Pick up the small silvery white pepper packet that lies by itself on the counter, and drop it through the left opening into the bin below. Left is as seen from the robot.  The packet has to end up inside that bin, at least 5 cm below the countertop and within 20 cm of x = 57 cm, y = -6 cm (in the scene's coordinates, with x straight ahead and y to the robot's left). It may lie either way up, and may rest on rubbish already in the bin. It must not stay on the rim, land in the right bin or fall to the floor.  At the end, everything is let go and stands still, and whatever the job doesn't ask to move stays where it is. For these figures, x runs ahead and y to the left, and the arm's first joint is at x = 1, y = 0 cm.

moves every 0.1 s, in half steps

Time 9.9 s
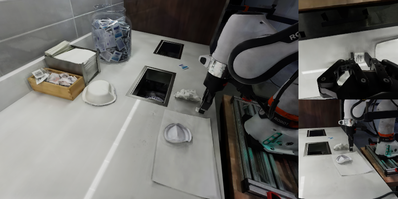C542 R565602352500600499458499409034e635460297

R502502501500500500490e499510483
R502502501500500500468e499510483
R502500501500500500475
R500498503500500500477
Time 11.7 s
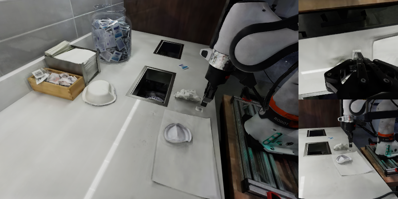C542 R565594354500600497458497409000e640466289

R484446510
R493474502
R498488499
R500492497
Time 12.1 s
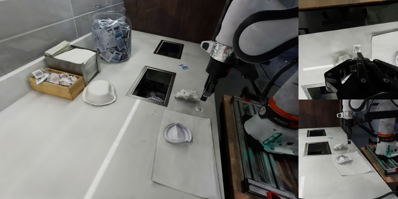C542 R563590355499600498459498409000e643470285

R500494497
R498494496
R498494496
R498494496
R498494496
R498494496
R497494495
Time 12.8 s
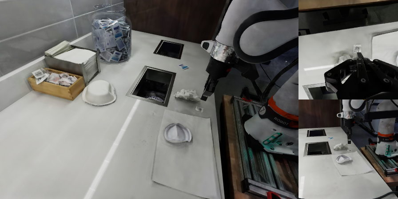C542 R563590355499600499458499409000e644470285

R497496495
R497498495
hold
hold
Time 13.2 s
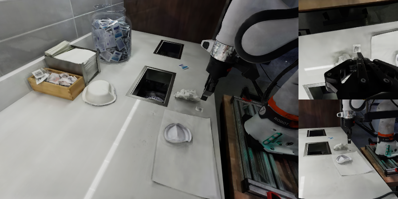C542 R563589355499600499458499409000e644470285

hold
R500508497498500499540
R500514497498502499540
R500516497498502499540
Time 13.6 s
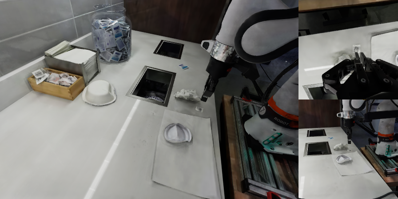C542 R563589354500600499457499409015e644469286

R500520497500502500534
R498524499500502500526
R496524502502502501517e476496501
R495526503503502503509e474496499
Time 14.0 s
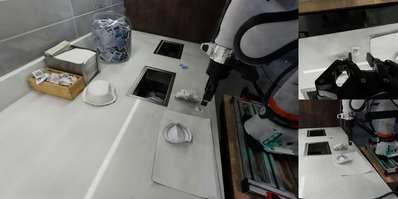C542 R564591353501600497457498410045e643468287

R494528508
R494524510
R494526510
R495528512502504504500
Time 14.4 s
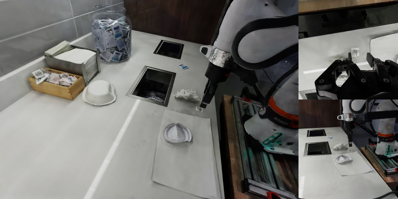C542 R564593352501600498457499410046e642468287

R497528510
R498530512e465494502
R498530512e465494502
R498528512
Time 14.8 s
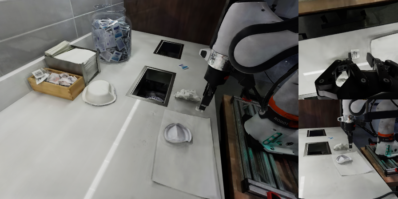C542 R564596352502600497455498411046e639467287

R497526513
R495526512502500504500
R495526512
R495528512e462492507
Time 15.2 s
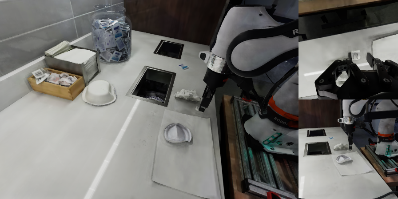C542 R564598352502600497454499411046e636467287

R495528512e461492506
R494524513
R492522512503498505500
R491522511503498505500
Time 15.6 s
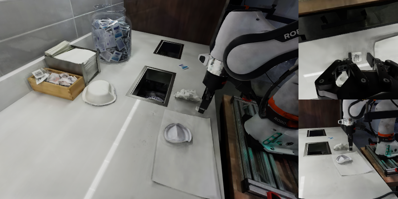C542 R565600352502600497454499411046e634466288

R491522511503498505500
R491522511
R491522511
R491522511e461494509
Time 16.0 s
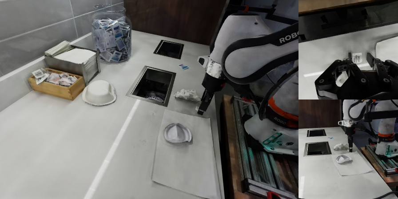C542 R565602352502600498454499411046e632466289

R492524509e461496506
R500500500500500500500
R500500500
hold
